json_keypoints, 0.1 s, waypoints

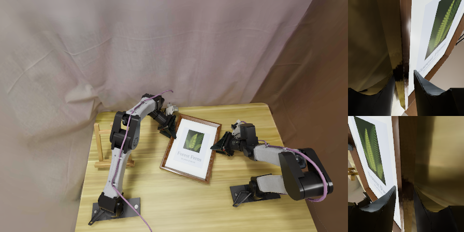R 224 -174 21, 46 62 -64, -29 -58 -76, 24. L 315 25 20, -42 -64 -64, -25 -60 76, 26. Camera -93 43 917, 51 -3 -86, -11 -99 -3
{"right": {"points": [169.4, -248.4, 97.8, 230.5, -161.6, 37.7, 217.6, -187.0, 4.0]}, "left": {"points": [365.8, 101.6, 97.1, 309.4, 11.1, 37.4, 320.9, 38.6, 2.4]}}

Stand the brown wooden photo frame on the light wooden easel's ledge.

{"right": {"points": [174.8, -246.9, 101.1, 234.8, -173.7, 26.7, 229.0, -186.3, 12.3]}, "left": {"points": [361.5, 97.3, 99.7, 308.6, 18.9, 25.1, 313.8, 31.7, 10.7]}}
